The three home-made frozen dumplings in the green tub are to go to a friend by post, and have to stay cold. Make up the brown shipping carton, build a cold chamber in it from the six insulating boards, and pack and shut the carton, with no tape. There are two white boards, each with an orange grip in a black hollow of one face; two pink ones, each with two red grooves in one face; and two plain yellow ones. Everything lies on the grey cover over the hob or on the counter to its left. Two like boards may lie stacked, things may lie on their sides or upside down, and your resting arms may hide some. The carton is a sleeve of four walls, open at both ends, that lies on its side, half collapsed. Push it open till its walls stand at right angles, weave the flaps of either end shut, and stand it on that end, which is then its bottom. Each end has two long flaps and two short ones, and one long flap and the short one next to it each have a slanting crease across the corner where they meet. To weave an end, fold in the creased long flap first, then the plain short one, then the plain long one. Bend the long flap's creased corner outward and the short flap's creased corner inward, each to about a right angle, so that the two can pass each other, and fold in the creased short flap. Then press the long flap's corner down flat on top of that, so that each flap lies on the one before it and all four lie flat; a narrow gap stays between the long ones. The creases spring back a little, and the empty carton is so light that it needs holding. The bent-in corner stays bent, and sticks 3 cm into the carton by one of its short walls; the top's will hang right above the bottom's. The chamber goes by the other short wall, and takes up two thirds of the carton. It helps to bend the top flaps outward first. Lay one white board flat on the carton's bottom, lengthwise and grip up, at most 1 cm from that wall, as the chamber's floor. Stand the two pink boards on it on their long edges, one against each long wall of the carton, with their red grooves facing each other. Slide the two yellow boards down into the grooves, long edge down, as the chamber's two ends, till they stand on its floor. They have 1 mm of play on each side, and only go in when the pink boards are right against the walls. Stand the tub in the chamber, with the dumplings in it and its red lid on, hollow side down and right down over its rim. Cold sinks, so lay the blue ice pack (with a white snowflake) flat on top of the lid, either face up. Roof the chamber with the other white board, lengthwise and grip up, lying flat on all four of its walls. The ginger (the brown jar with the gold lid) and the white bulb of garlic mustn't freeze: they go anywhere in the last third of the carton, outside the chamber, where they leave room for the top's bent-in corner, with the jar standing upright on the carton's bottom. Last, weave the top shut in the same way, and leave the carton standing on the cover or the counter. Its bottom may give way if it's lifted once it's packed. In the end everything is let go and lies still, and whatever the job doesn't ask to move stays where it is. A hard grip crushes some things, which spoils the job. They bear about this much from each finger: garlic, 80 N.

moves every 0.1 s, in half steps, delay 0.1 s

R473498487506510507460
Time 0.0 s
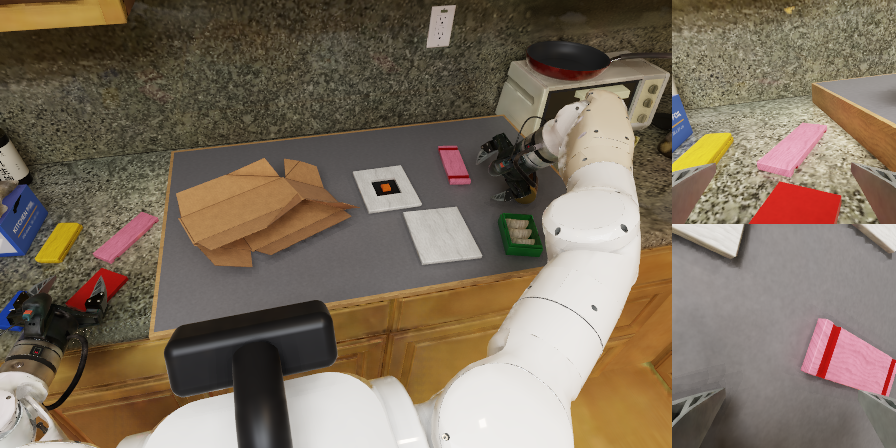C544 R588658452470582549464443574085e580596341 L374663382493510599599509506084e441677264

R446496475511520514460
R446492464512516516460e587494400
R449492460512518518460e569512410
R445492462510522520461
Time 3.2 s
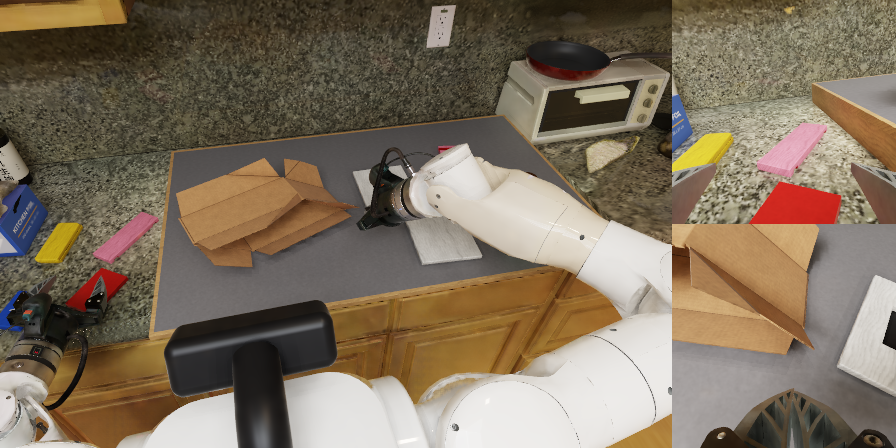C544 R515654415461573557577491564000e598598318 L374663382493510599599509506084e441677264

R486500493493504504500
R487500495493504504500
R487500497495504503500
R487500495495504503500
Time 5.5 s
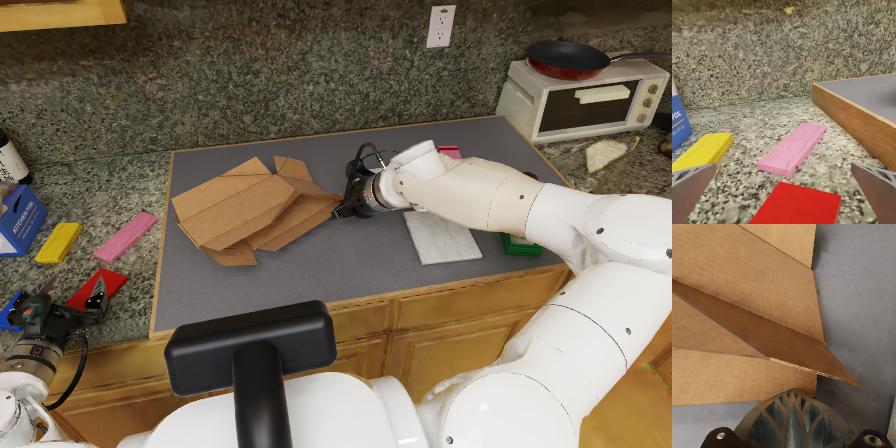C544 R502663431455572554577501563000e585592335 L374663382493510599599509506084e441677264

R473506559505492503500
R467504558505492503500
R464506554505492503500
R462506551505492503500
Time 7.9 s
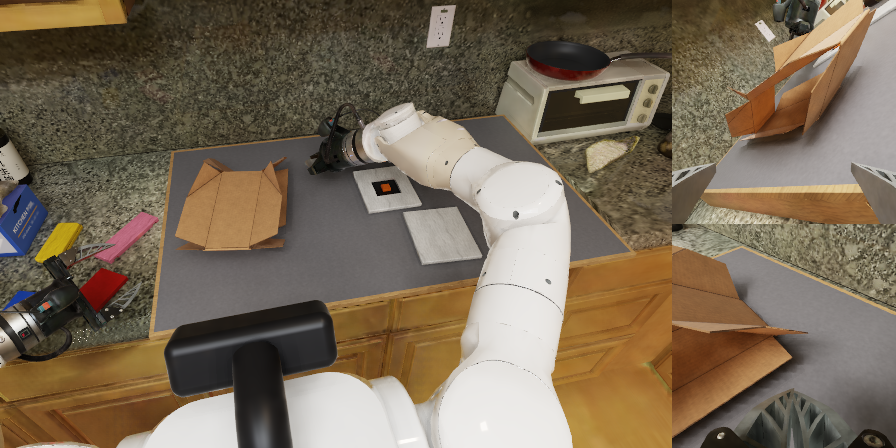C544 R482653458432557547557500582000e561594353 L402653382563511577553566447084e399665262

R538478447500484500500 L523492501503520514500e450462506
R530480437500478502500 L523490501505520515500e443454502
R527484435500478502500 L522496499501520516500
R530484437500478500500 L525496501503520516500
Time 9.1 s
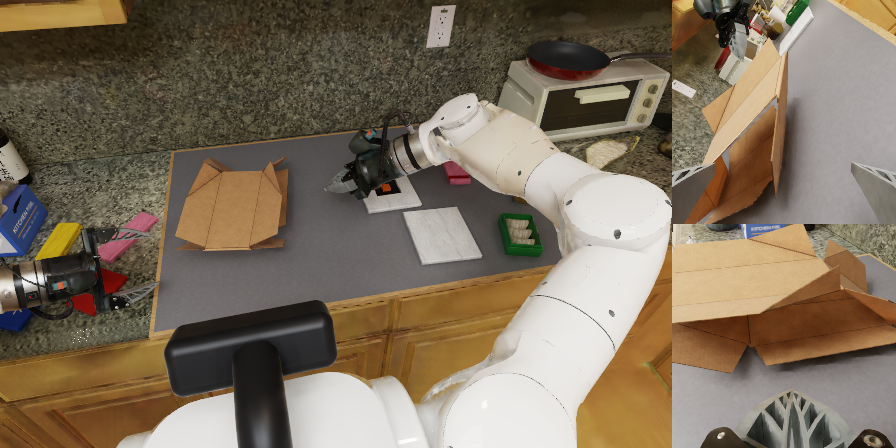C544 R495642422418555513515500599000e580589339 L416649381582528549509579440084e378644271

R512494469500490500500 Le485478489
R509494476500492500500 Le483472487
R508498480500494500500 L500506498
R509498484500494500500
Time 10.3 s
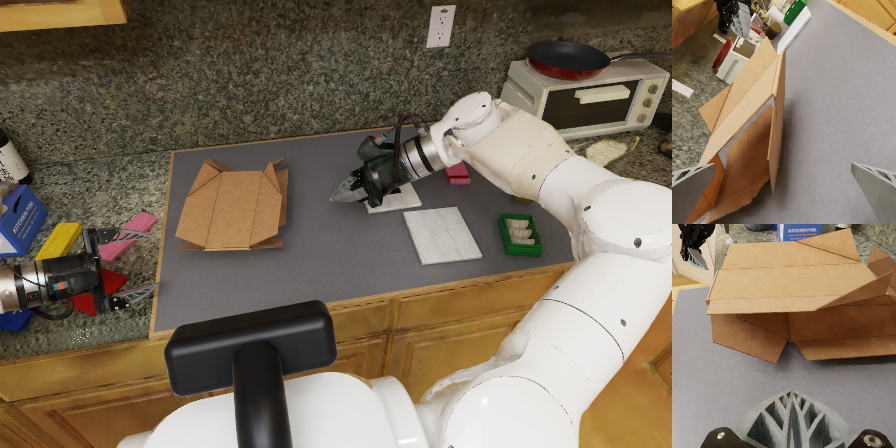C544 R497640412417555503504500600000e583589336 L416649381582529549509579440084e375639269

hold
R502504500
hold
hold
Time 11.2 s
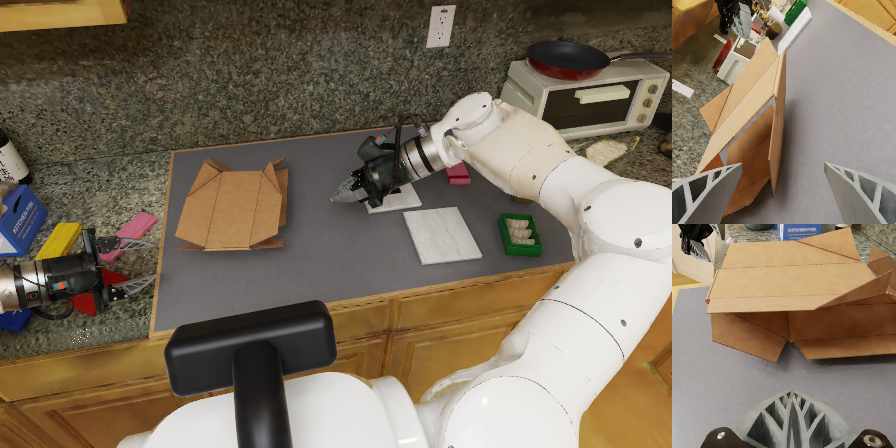C544 R498640412417555503504500600000e583589336 L416649381582528549509579440045e375639270

L510510527502508498476
L517522552501518496490
L521518551501516496500
L527514552501516496500e518494586
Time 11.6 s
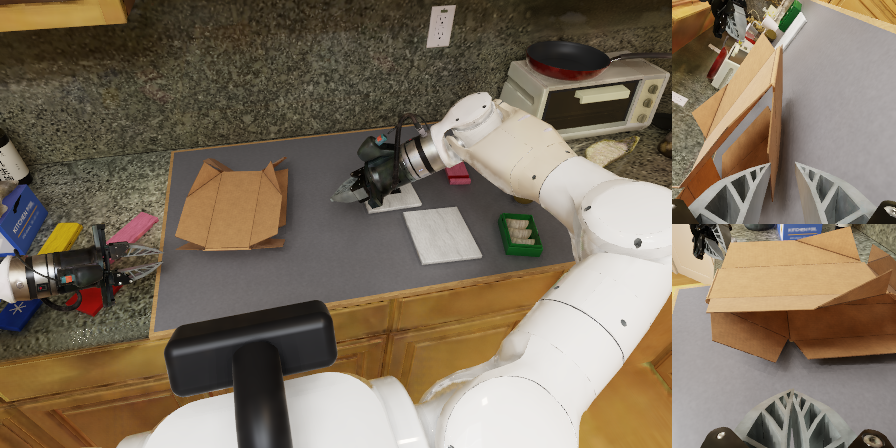C544 R498640412417555503504500600000e583589336 L418652387586527543505579440016e378641280

L538518553501518494500e524486595
L530516537499512496500
L539510520499508496500
L550506514499506496500
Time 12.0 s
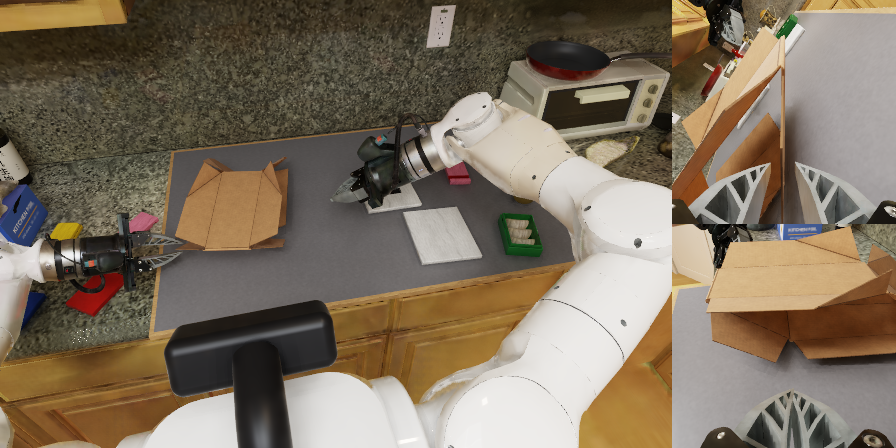C544 R498640412417555503504500600000e583589336 L423654395591524535502580440016e381640295

L542506508499506496500e502494512
L535504503502506498500e497490505
L533508503
L538506504500504498500
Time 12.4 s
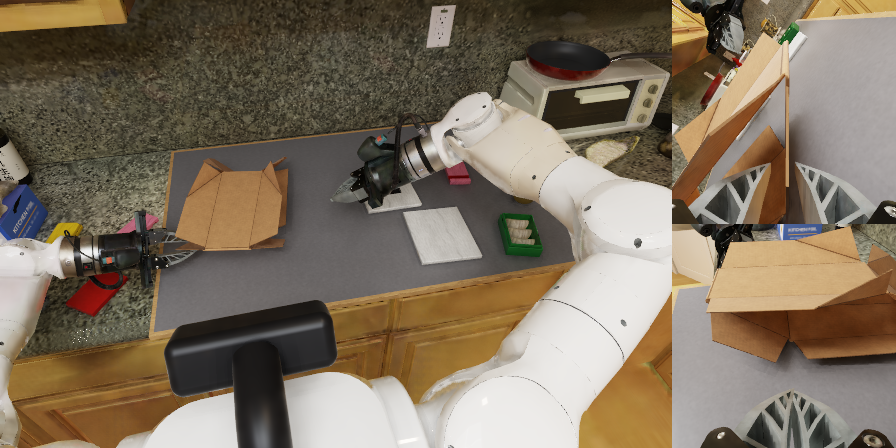C544 R498640412417555503504500600000e583589336 L431655397592522532502580440016e382640297

L529502500
L523506501
L521504502
L525504501500504498500e499496504
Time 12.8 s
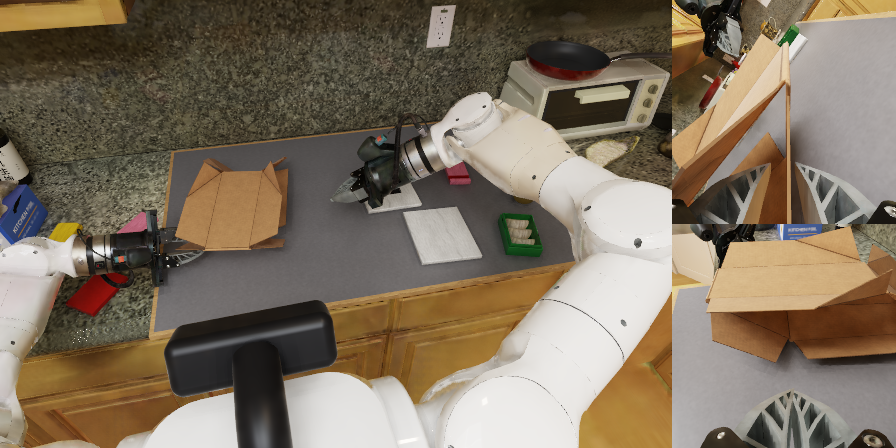C544 R498640412417555503504500600000e583589336 L436655398593521531502580440016e383640298

L522504499e499494506
L518504500
L515502501
L516502501500502498500
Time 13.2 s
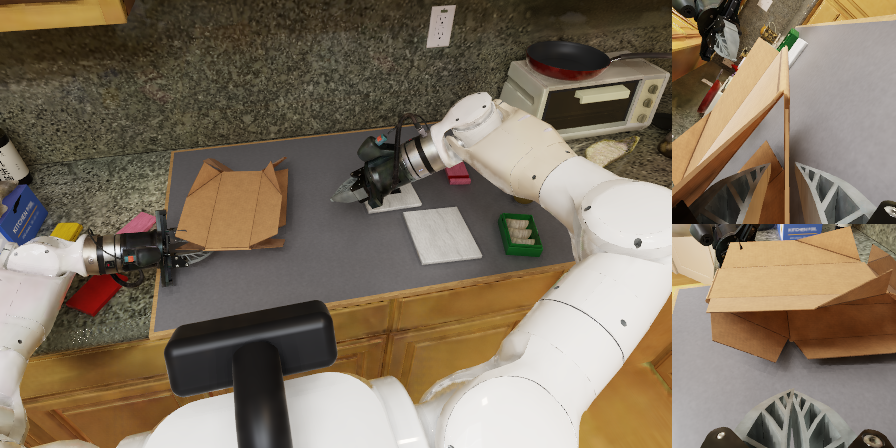C544 R498640412417555503504500600000e583589336 L440656398593520530502580440016e384640299

L514504499
L510504498
L504504499
L504504499
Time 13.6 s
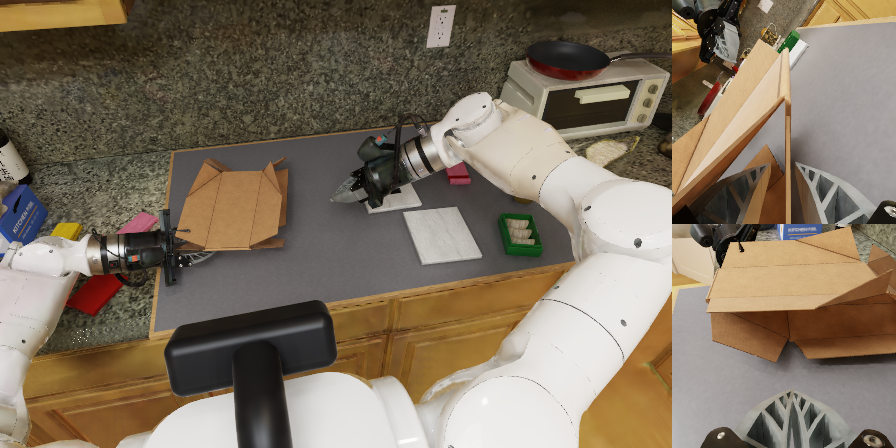C544 R498640412417555503504500600000e583589336 L441656399594519529502580440016e384641299

L504502499
L504502499
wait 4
L500500500500500500484
L500500498500500500484
hold
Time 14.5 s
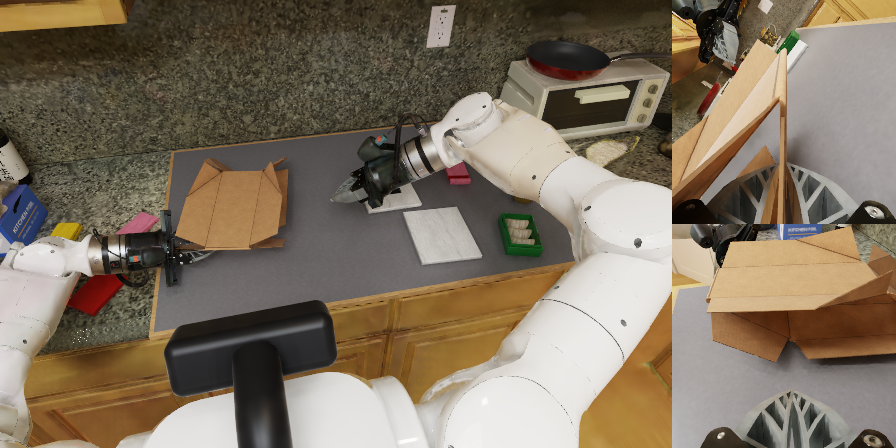C544 R498640412417555503504500600000e583589336 L442656399594519529502580440004e384641299

hold
hold
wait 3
L502492502486500501498
L504486501469502500498
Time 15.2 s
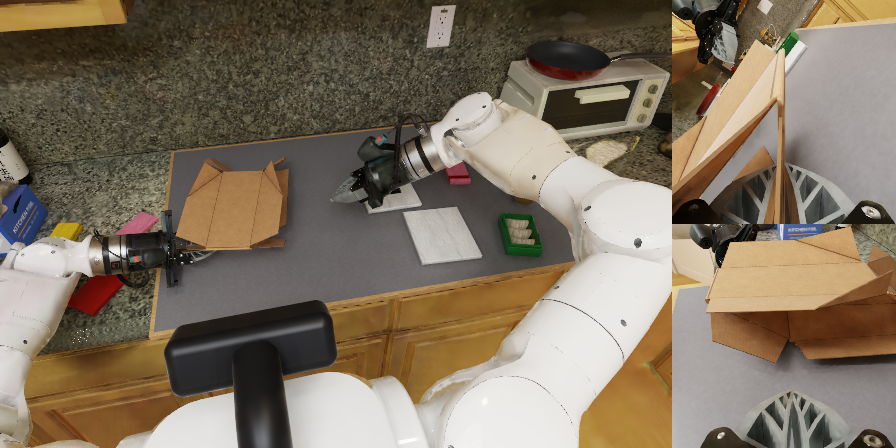C544 R498640412417555503504500600000e583589336 L442656398594520529502579438003e384640299

L507484494465502501498
L511484492465502501498
L519484476467502501498
L522486467467502501498e478470490
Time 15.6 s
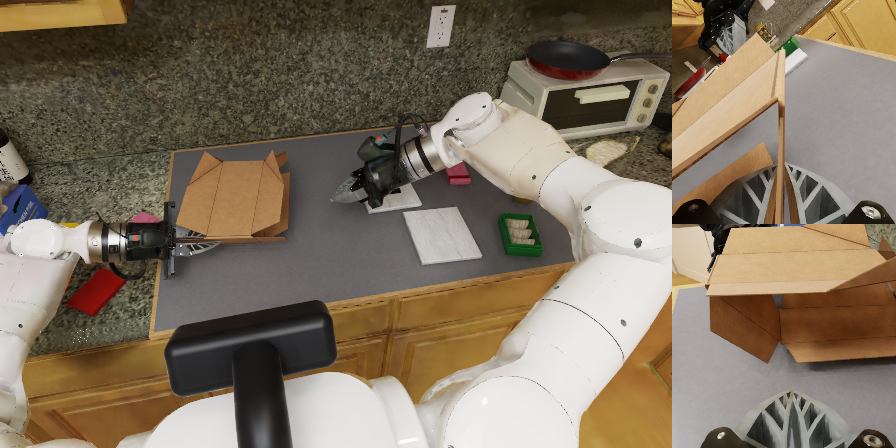C544 R498640412417555503504500600000e583589336 L444652397594526522502561421003e383637302

L524488458467502501498e474468485
L526490456465502501498
L529490451465504501498
L528490449465504501498
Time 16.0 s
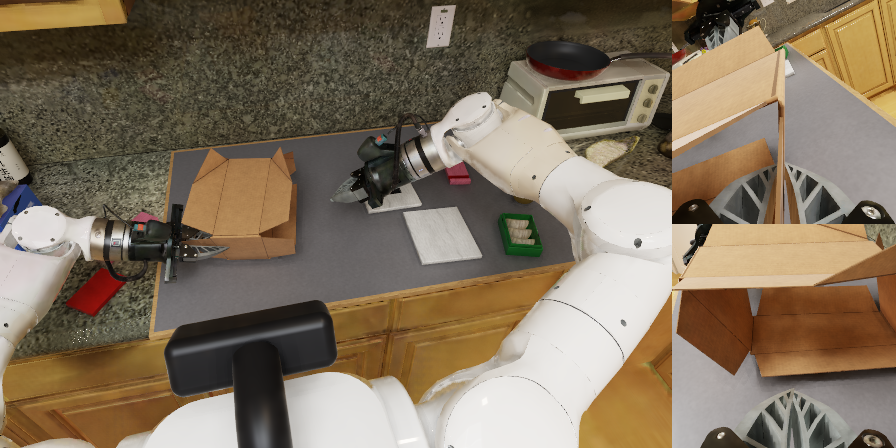C544 R498640412417555503504500600000e583589336 L449650389594530515503539408003e379632299

L531492442467502501498
L534494436469502500498
R518502486502512500500 L534498436471504500498e480480472
R532504475502524500500 L529502445476504501498e483480477
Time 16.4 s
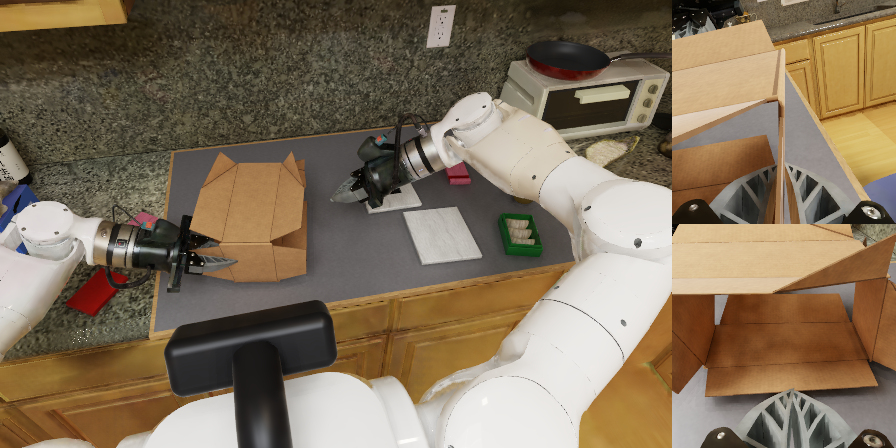C544 R498641411417556504505500600000e585589335 L455648378595532507501516401003e377630295

R537496472500524502500 L522502457482502502498
R524492487500512502500 L517498464488502500498
R510494498 L514500470490500500498
R500496502 L513502475490500500498
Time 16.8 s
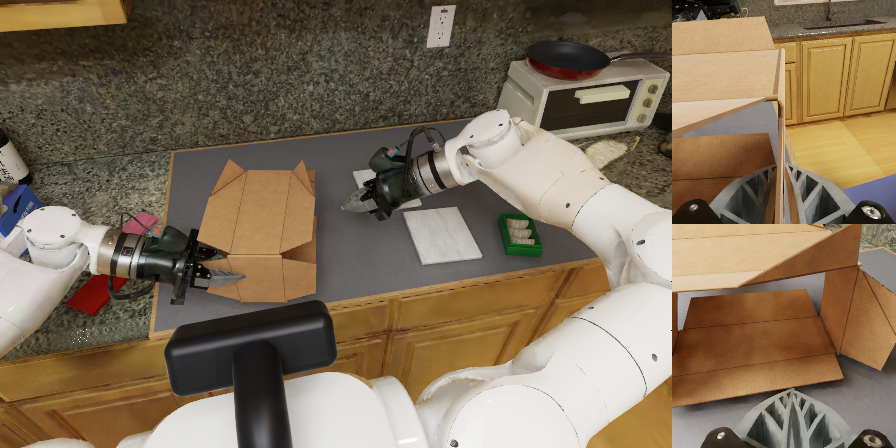C544 R503641407418556514517500599000e593592325 L459647370594533502500504400003e374627291

L510502480492502500498
L508502482494502499498
L507502484494500499498
L507502484
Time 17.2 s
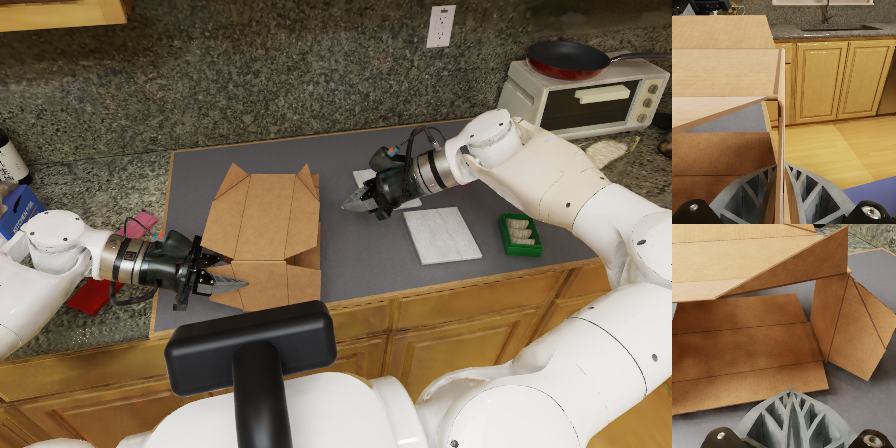C544 R503641408418556514517500599000e593592325 L461647366595533500500499400003e373627289

L505502487496500501498e495486495
L504502489500502500498e493484495
L500500492506502501498
L499498496
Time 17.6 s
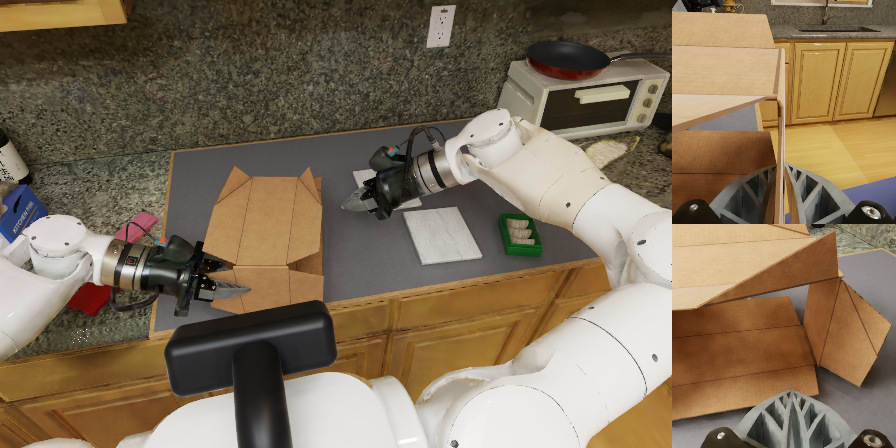C544 R503641408418556514517500599000e593592325 L462648363595532499500498400003e373625288

hold
hold
hold
R491464524500500502500
R480428551499498504500
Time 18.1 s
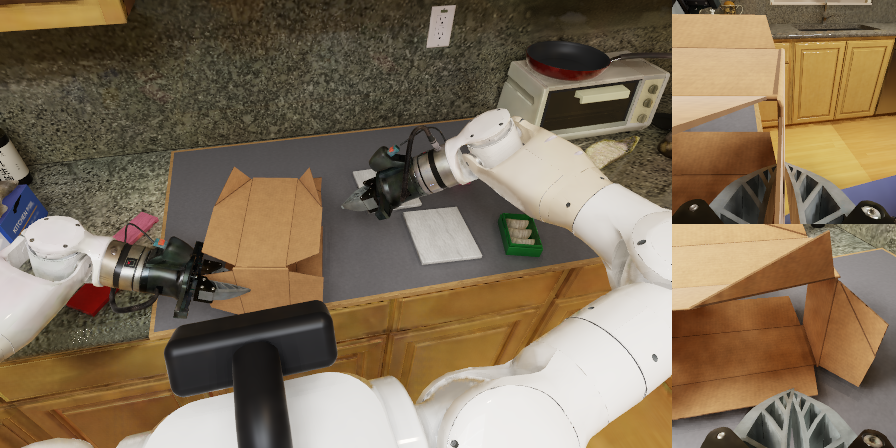C544 R503640408418556514517500599000e592591326 L462648363595533499500499400003e372625287

R454434546
R434464526
R444488508
R457484501
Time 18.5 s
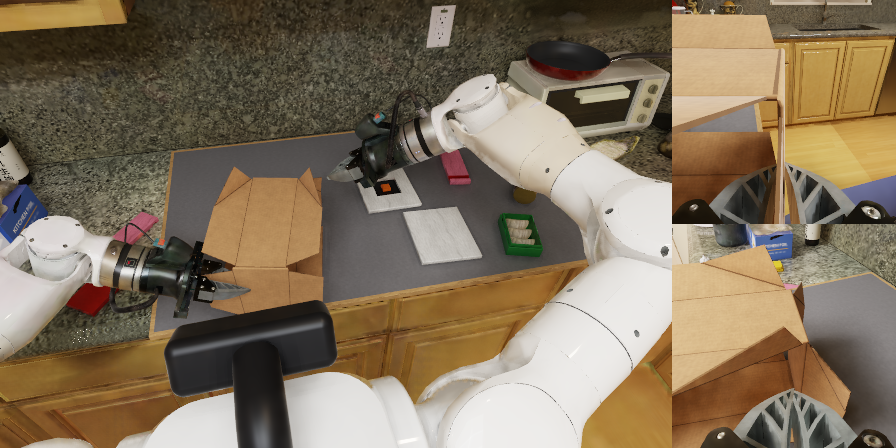C544 R495629416417554514516500599000e585586333 L462648363595533499500499400003e372625287

R460480494
R454480487
R453482481
R461498480
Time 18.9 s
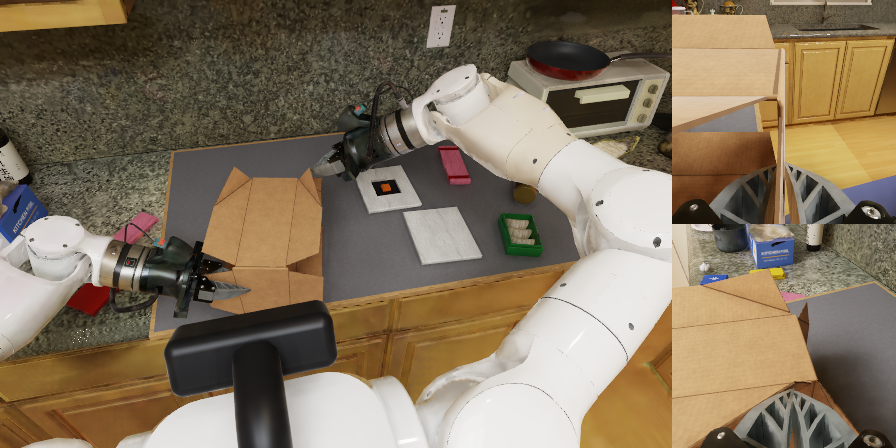C544 R487625415417554514517501599000e583584335 L462648363595533499500499400003e372625287

R465508479
R478508484
R490504490
R527502494
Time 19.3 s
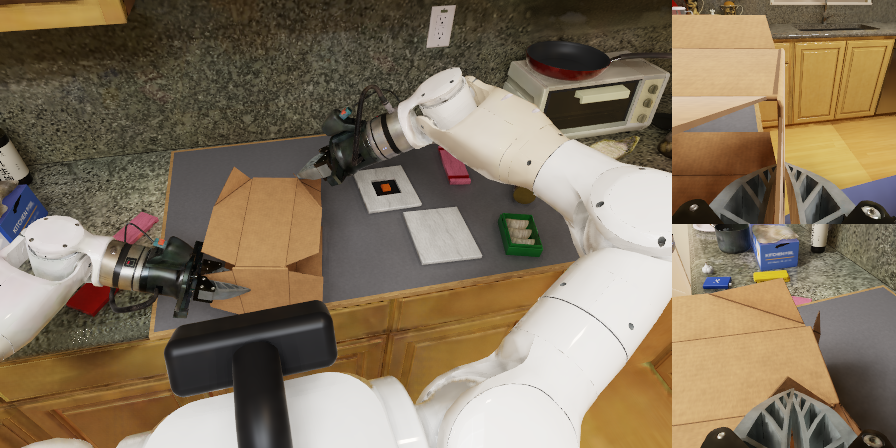C544 R482626412417554514516500599000e583584335 L462648363595533499500499400003e372625287

R558502492
R577500496
R551498500
R529494473
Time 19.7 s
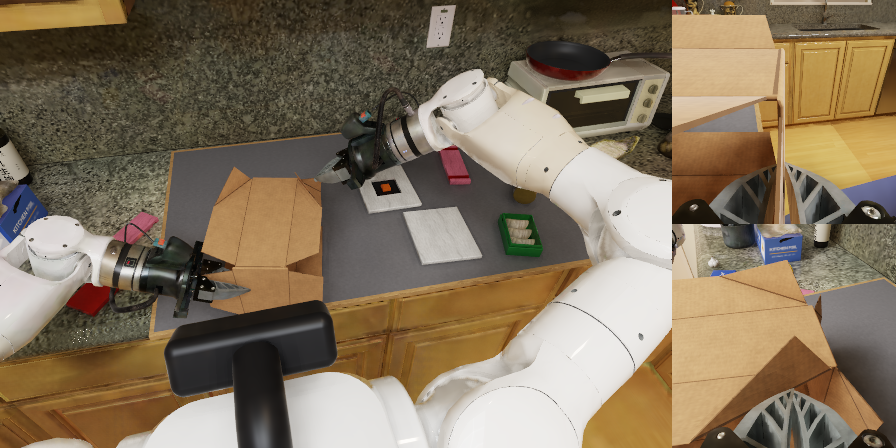C544 R491626411417555513516501599000e587585331 L462648363595533499500499400003e372625287

R521494443
R525490432
R523490432
R516488429
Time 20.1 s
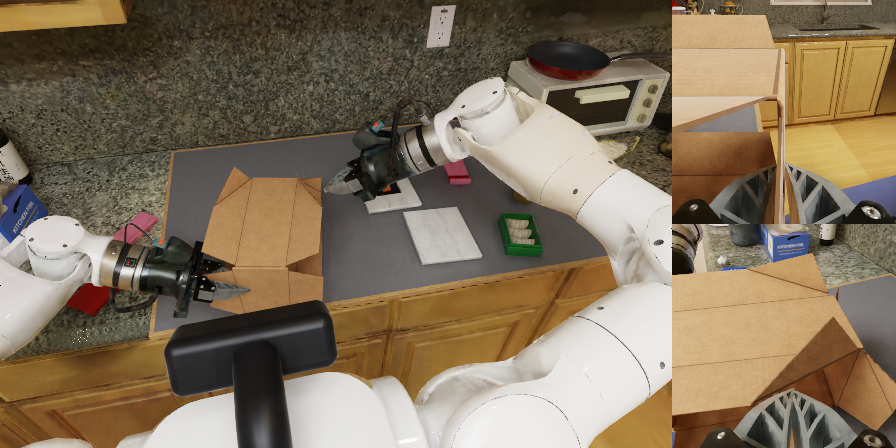C544 R495625400418555512515501599000e593589323 L462648363595533499500499400003e372625287

R511488426
R507490454
R478492472
R450496474
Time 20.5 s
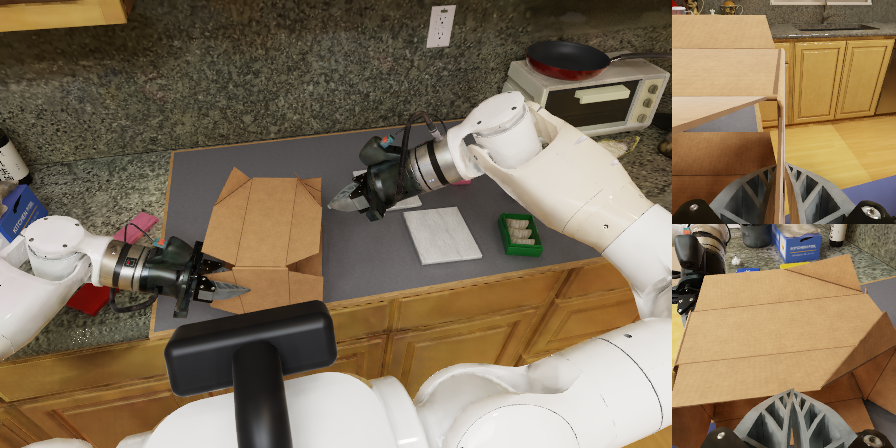C544 R496624389417554513516501599000e599594315 L462648363595533499500499400003e372625287

R451496471
R482522483
R507546496
R512560498
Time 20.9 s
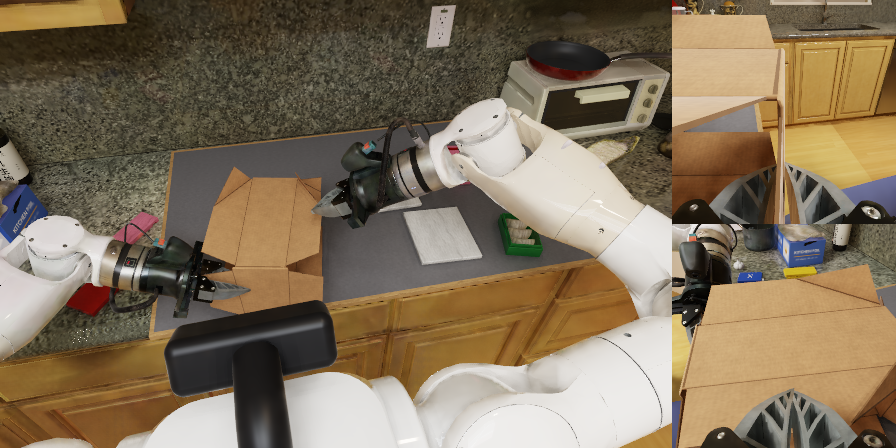C544 R490625385417554513516500599000e599594315 L462648363595533499500499400003e372625287

R510556498
R499554496
R491554498
R477550497
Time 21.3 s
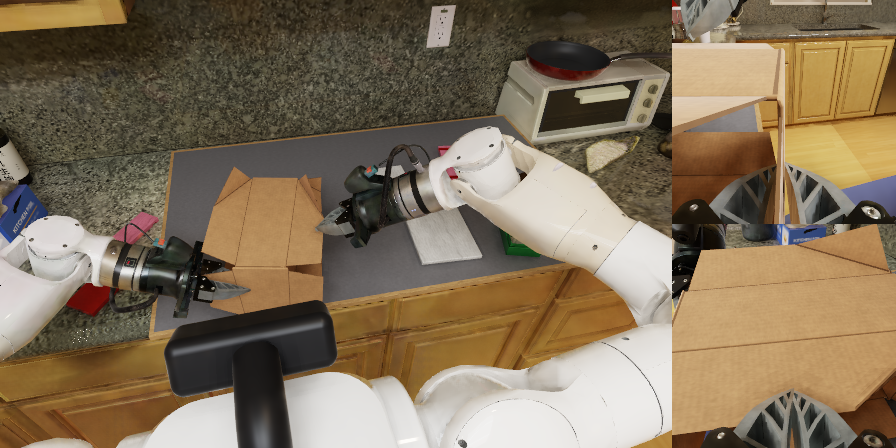C544 R491636386417554514516500599000e600597314 L462648363595533499500499400003e372625287

R468548494
R458536492
R453526491
R453514491
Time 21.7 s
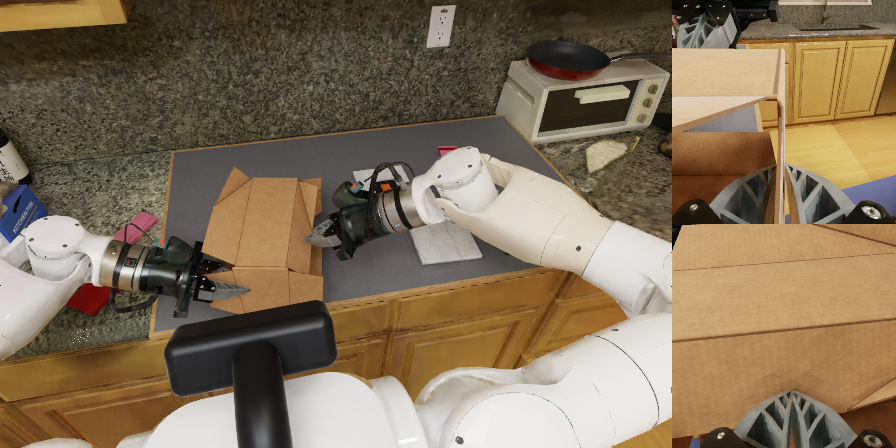C544 R485643386417554515517500598000e598596317 L462648363595533499500499400003e372625287

R457508491
R474502491
R488502490
R525502493
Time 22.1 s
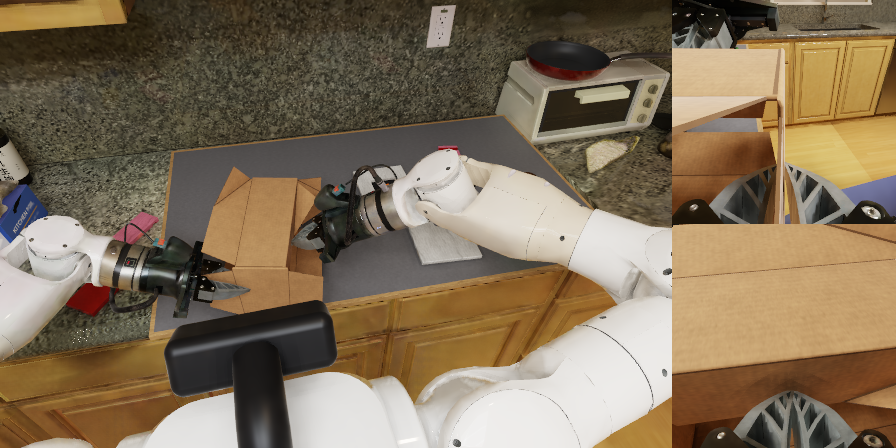C544 R479644386417554514517500599000e596594321 L462648363595533499500499400003e372625287

R554502495
R568500504
R567500490
R563504469
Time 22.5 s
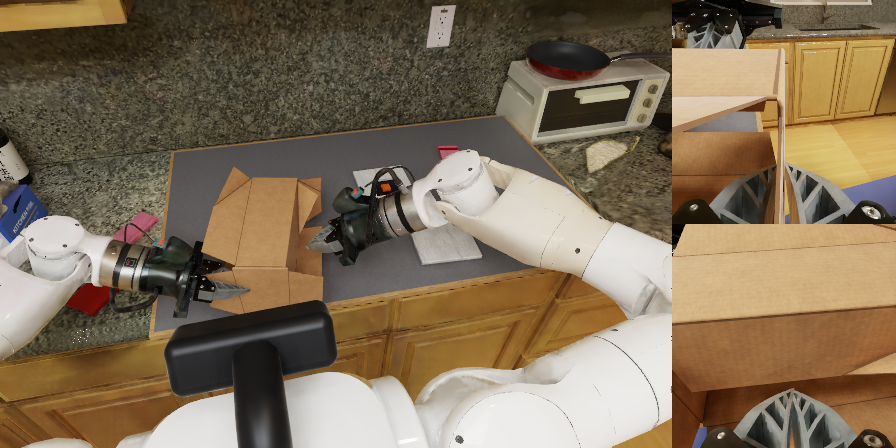C544 R489645384417555512515500599000e599598315 L462648363595533499500499400003e372625287

R550502465
R531504455499504504500
R518506439
R510506432499504504500
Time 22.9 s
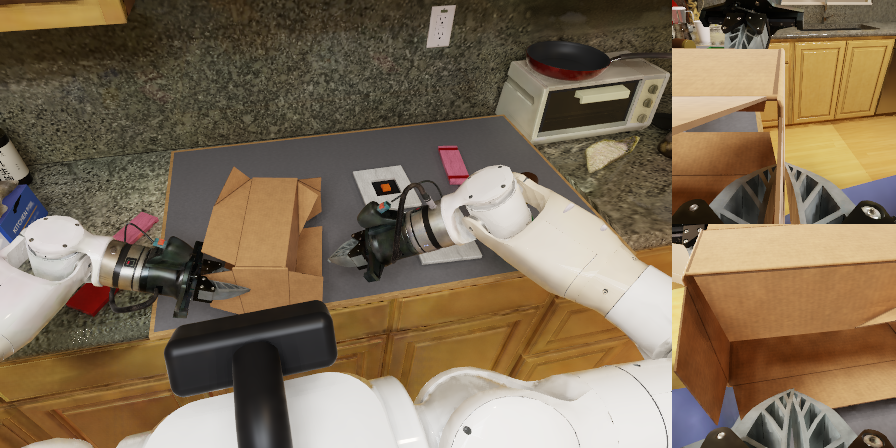C544 R497647376418555513516501599000e603607303 L462648363595533499500499400003e372625287

R511506434
R510508429
R510510432498504502500
R478506453
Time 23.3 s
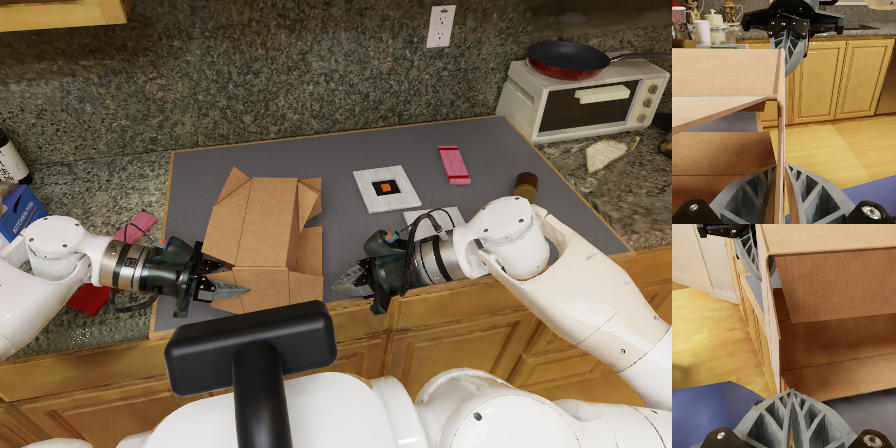C544 R499648362417555515518500598000e604618290 L462648363595533499500499400003e372625287

R445504471
R451502480
R481500506
R501500535
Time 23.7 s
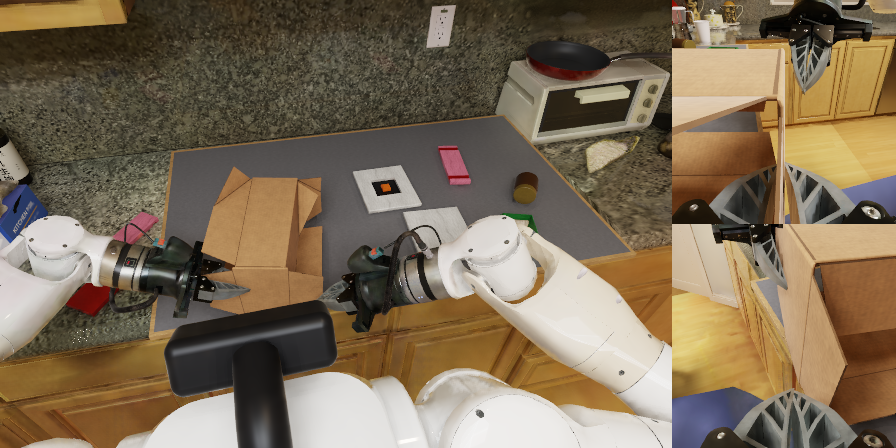C544 R492649357417554516519502598000e604619288 L462648363595533499500499400003e372625287

R500502549
R493502553
R482500549
R473500547
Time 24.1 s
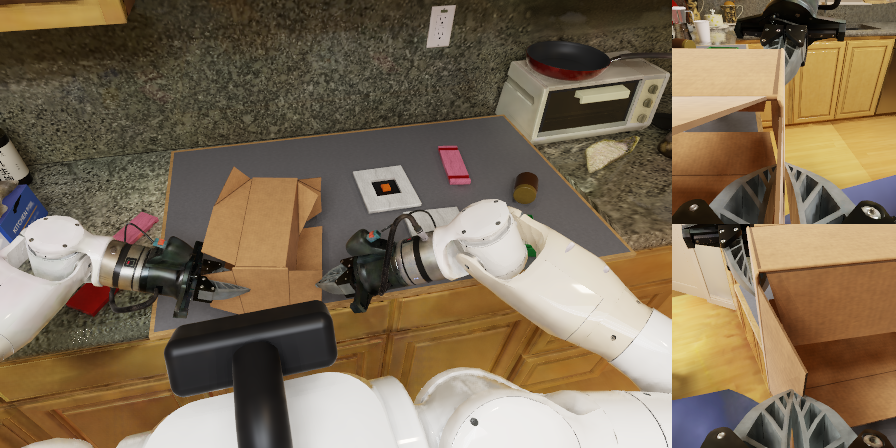C544 R491649367417553516520502598000e604613297 L462648363594533499500499400003e372625287

R462500534
R454502526
R453502510
R457504499
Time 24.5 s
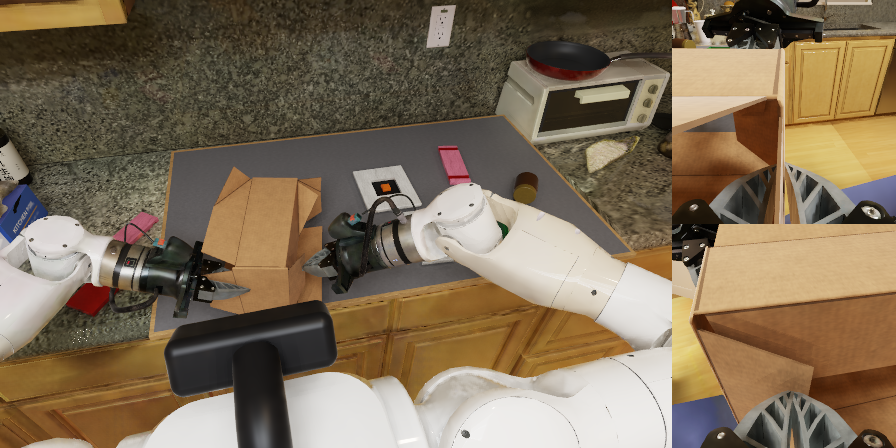C544 R484648374417553517520501598000e602603308 L462648363594533499500499400003e372625287

R474504495
R490506492
R527504494
R558502496
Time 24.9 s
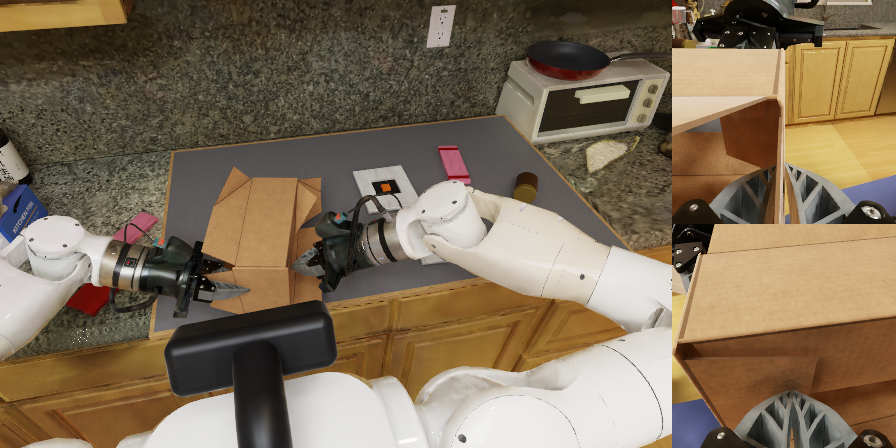C544 R481649374417554515519501598000e601600312 L462648363594533499500499400003e372625287

R560498506
R561500516
R561506516
R557506519
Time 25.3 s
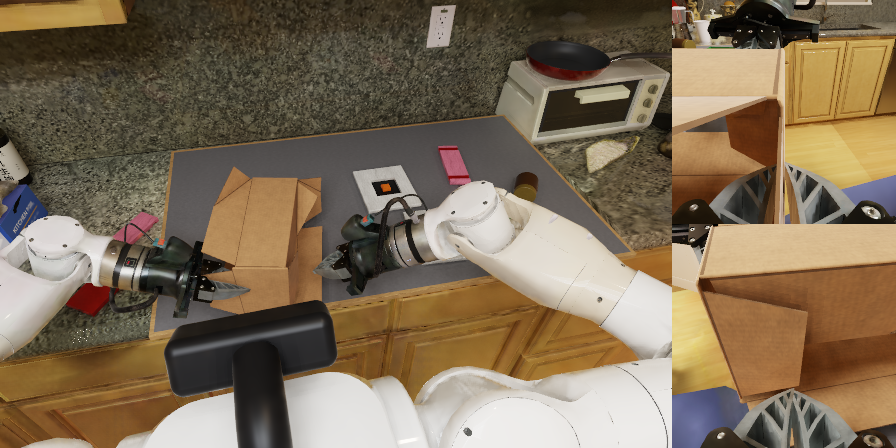C544 R492650374417555514518501598000e603606304 L462648363594533499500499400003e372625287

R533502512
R520508516500500502500
R516514519500496500500
R517520521
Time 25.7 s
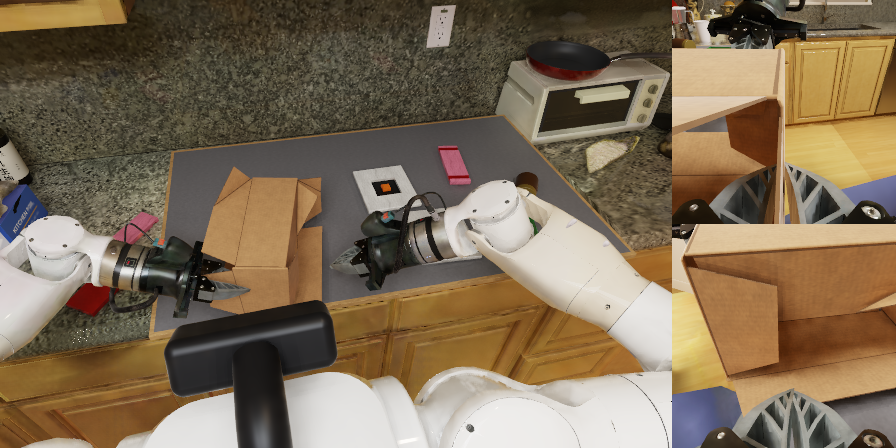C544 R498650377417553515518501598000e604609302 L462648363594533499500499400003e372625287

R512516516
R510514510
R508512509500498500500
R508512509
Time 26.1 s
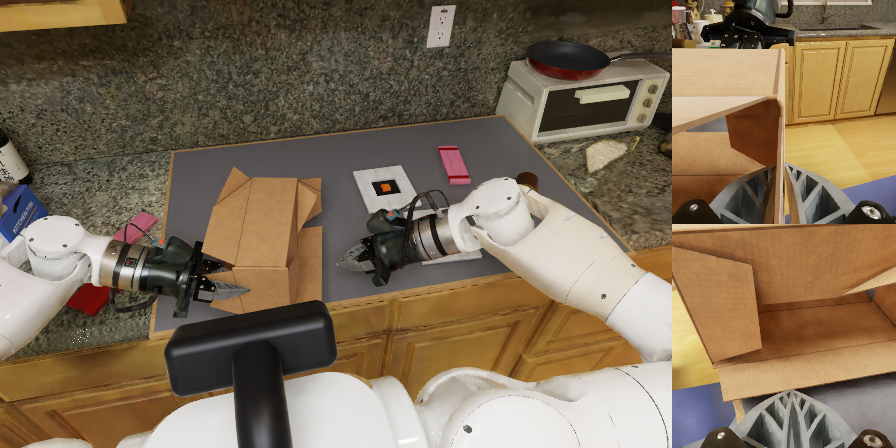C544 R501653381417554515518501598000e603607304 L462648363594533499500499400003e372625287

R508512509
R508512507498498498500
R505508505
R502506502
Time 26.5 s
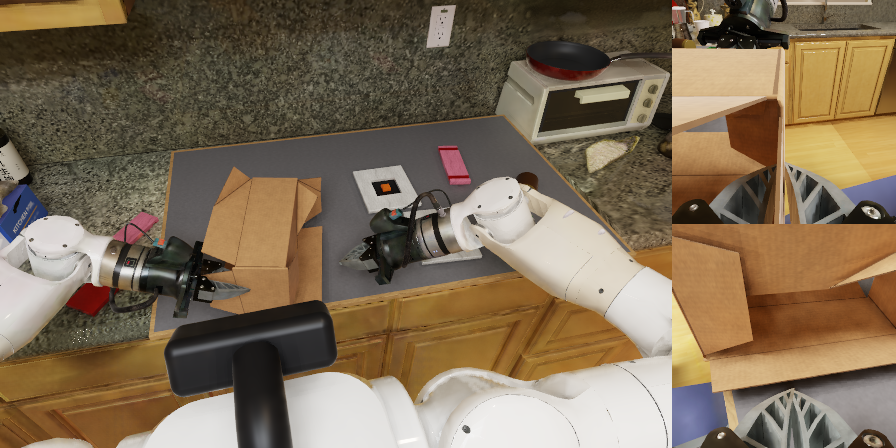C544 R502654383417554514517500599000e603606305 L462648363594533499500499400003e372625287

R500504498
R499504496
hold
hold
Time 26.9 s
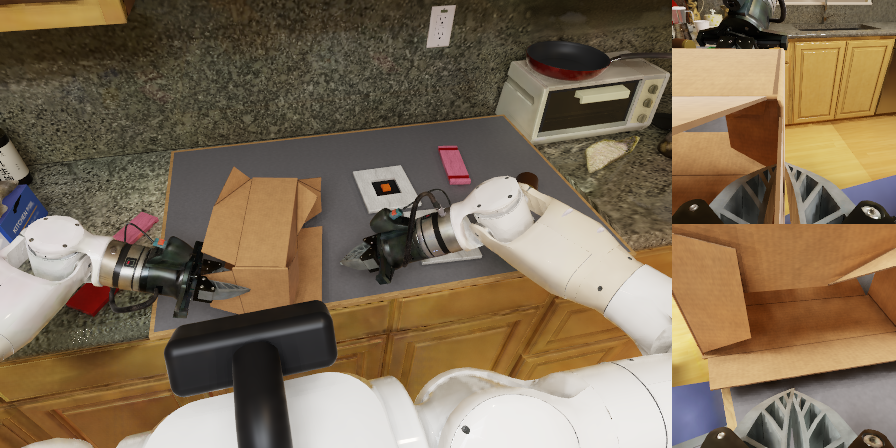C544 R502655383417554513516501599000e603605306 L462648363594533499500499400003e372625287

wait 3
R495528505
R488558511
R486572511501500496500
R462550506
R439528500
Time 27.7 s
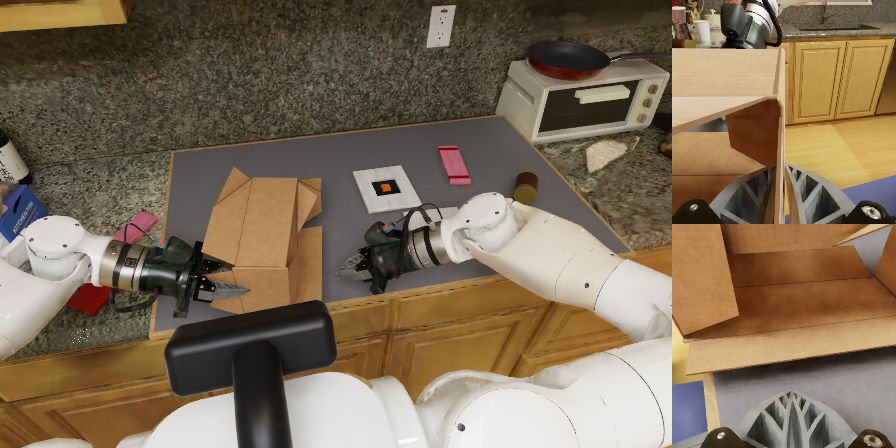C544 R499665385417554514517500599000e601603311 L462648363594533499500499400003e372625287

R444516495
R468498492
R487480497
R482460500
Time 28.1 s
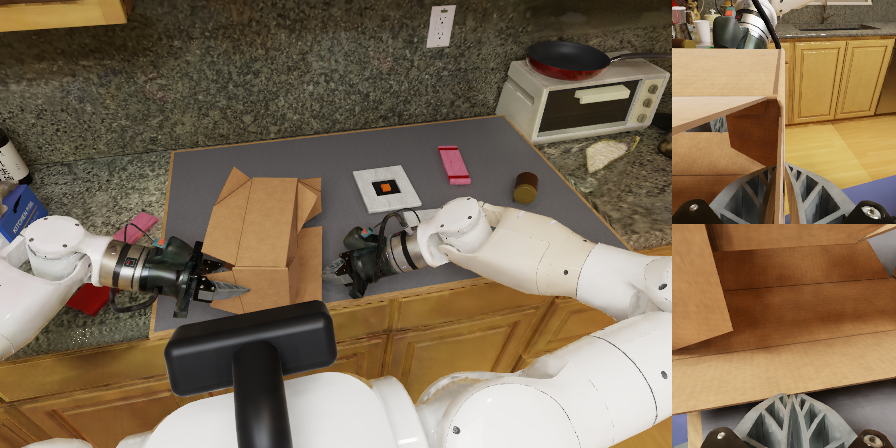C544 R491667385418555513516500599000e598599317 L462648363594533499500499400003e372625287

R471452500
R459456500
R451464500
R453478498
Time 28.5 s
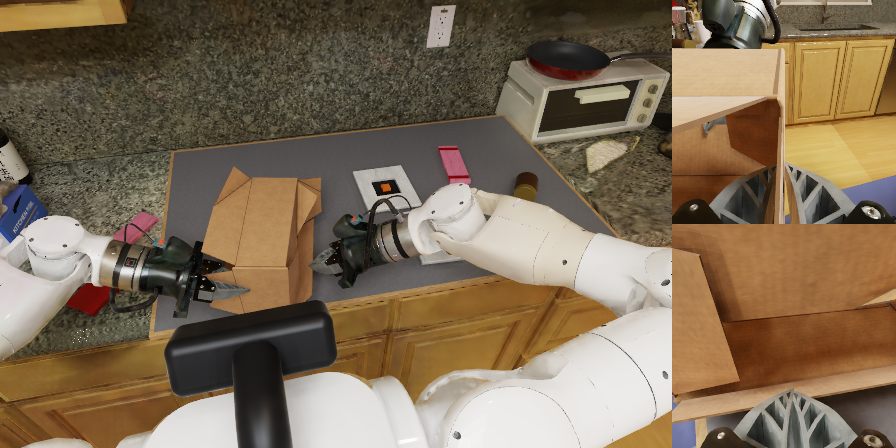C544 R486659385418555514517501599000e597597319 L462648363595533499500499400003e372625287

R454488495
R471496496
R487498495
R526500497
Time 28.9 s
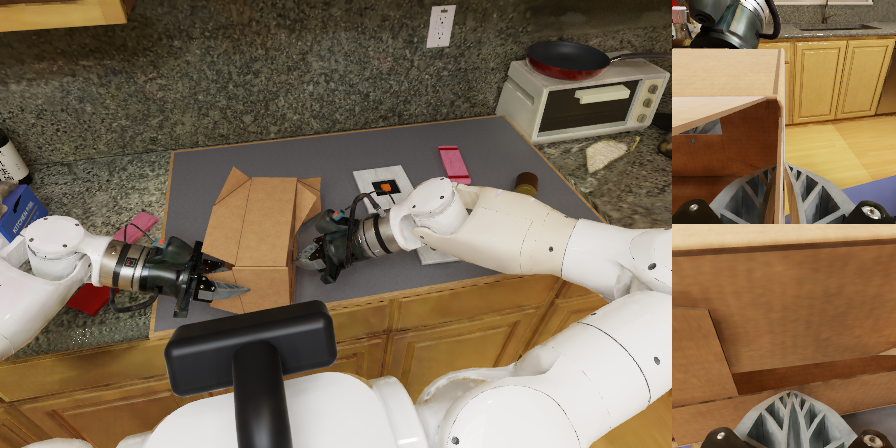C544 R479657385418555514517500599000e595594322 L462648363594533500500499400003e372625287

R556498496
R575496505
R575488519501506504500
R575484525500506502500
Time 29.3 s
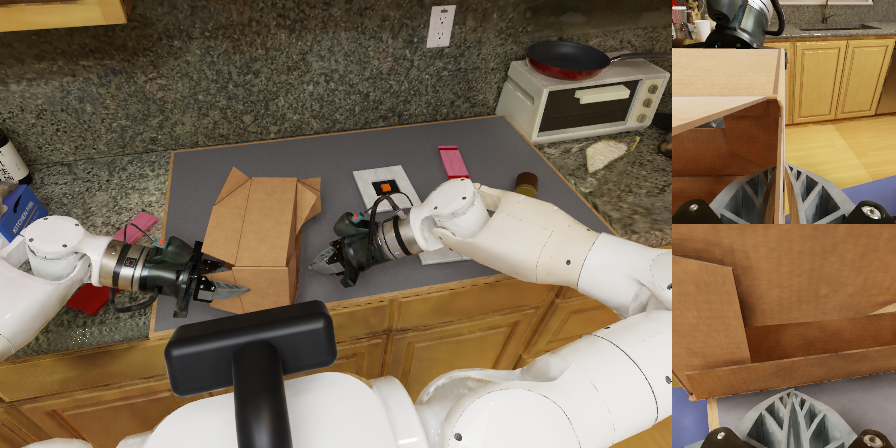C544 R489657383417555512515500599000e598598317 L462648363594533500500499400003e372625287

R560484524
R537472539502506502500
R523460552502506502500
R516454558502506502500
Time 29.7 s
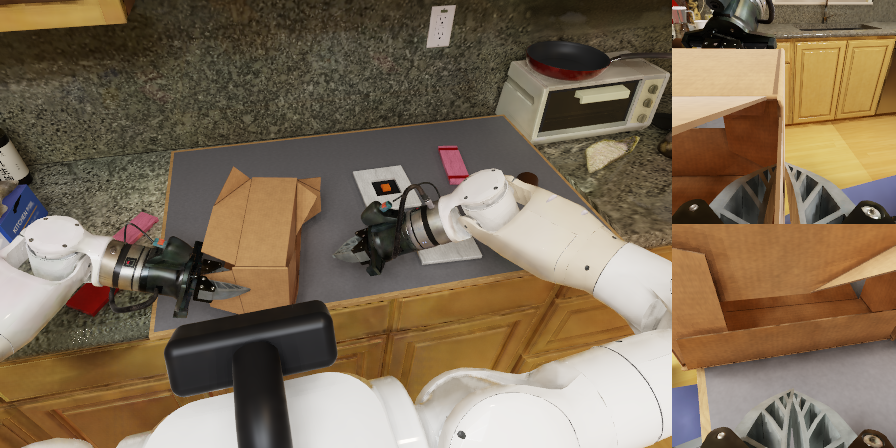C544 R499654389417554514518501598000e600600313 L462648363594533500500499400003e372625287

R510454557502506500500
R509456555502506500500
R508454556502504500500
R508456556502504500500
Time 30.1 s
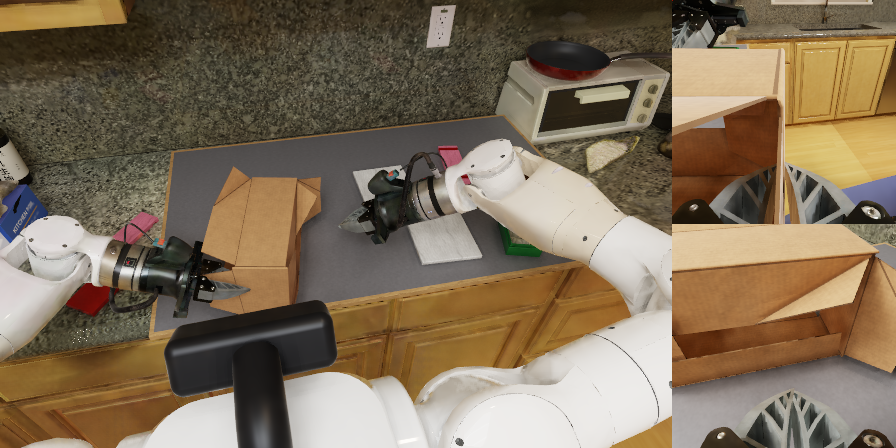C544 R502645400418554518522501598000e598595318 L462648363594533500500499400003e372625287

R508456558502506500500
R509456555
R509456555500506498500
R503476534
